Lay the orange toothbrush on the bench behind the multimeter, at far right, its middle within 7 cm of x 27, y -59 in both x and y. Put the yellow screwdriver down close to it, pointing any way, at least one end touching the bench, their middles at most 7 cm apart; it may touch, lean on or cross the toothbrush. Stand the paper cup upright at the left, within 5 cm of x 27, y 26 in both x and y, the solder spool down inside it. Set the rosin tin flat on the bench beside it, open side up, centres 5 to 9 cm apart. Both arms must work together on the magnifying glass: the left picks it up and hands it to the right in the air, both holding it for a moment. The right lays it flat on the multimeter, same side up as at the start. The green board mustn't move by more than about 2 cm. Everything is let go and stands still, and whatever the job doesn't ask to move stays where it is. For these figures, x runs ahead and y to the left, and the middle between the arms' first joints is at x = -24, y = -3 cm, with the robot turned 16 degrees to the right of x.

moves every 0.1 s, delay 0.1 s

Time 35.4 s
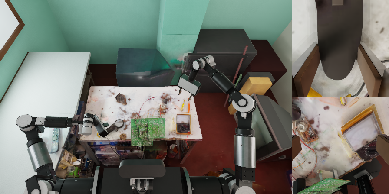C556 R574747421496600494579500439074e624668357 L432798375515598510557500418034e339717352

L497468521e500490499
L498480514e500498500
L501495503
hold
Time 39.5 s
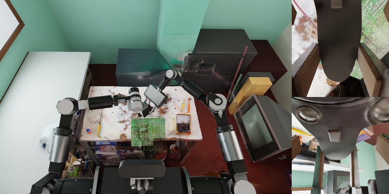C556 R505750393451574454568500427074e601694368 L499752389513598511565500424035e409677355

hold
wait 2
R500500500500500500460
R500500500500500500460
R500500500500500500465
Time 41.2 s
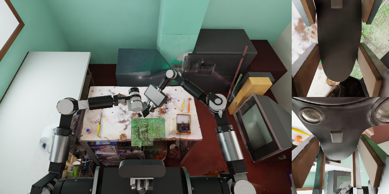C556 R505750393451574455568500427038e601694369 L499752388513598511565500424035e409677355

L500500500500500500535
L500500500500500500519
hold
hold
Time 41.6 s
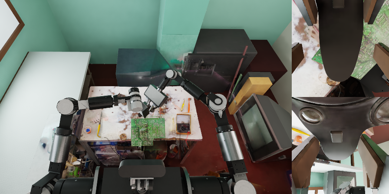C556 R505750393451574454568500427038e601694369 L499752389513598511566500425069e408677355

hold
L497496498
L493491496
L486484492
L481478488
L480478487
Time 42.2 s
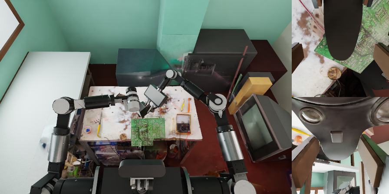C556 R505750393451574454568500427038e601694369 L493746385513599511566500424069e404673354

L480480488
L489488494
L498497499
hold
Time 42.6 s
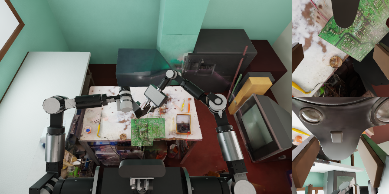C556 R505750393451574454568500427038e602694369 L488741382513598511566500424069e398670352

hold
R509504501500499500490e505502501
R534514502501494499490e520506503
R565526502502488498490e538511504
R587535500502485499490e553514503
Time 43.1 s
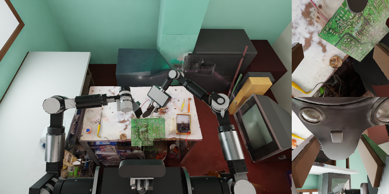C556 R520757394457576451575500434038e610697369 L488741382513598511566500425069e398670352

R600538495502483499490e562517499
R602537488500483499490e563518495
R592532484499484501490e557517492
R574524484499487501490e546514491
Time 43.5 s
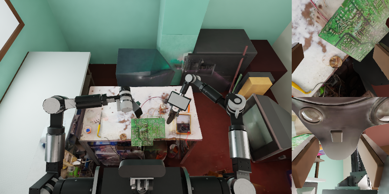C556 R562772390471577442590501456038e632703369 L488741382513598511566500425069e398670352

R545514489499493500490e528509493
R516505496e510503497
R503501499
hold
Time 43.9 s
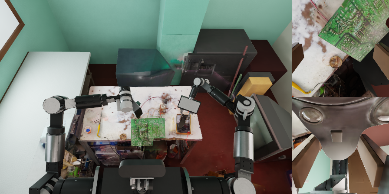C556 R573776388475576440592500462038e642706367 L488741382513598511566500425069e398670352

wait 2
R500505500
R500510500
R500512500
R500512500499499501490
